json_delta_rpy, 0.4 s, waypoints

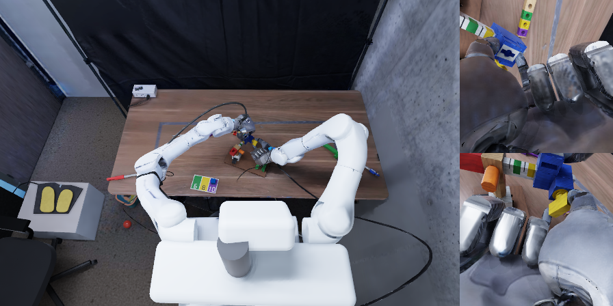R 566 -70 106, 82 56 -12, 32 -29 90, 31, tips -52 -145 239, -50 -186 240, -25 -147 137, -3 -149 133, 15 -155 126. L 585 -15 140, 20 20 -96, 74 -67 2, 25, tips -71 149 226, -72 185 227, -35 153 129, -16 156 127, 5 164 120. Camera -160 41 1321, 48 2 -88, -1 -100 -2

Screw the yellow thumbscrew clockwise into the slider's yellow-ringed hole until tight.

{"right": {"position": {"x": 1.2, "y": -2.2, "z": 1.7}, "rotation": {"roll": 10.4, "pitch": 12.2, "yaw": 1.8}, "grip": 0.00}, "left": {"position": {"x": -3.2, "y": -5.0, "z": 0.0}, "rotation": {"roll": -0.4, "pitch": 0.4, "yaw": -0.8}, "grip": 0.00, "thumb": {"thumb_x": -0.1, "thumb_y": -0.2, "thumb_z": 0.1}, "index": {"index_x": 0.1, "index_y": -0.1, "index_z": 0.0}, "ring": {"ring_x": 0.1, "ring_y": -0.1, "ring_z": 0.2}}}
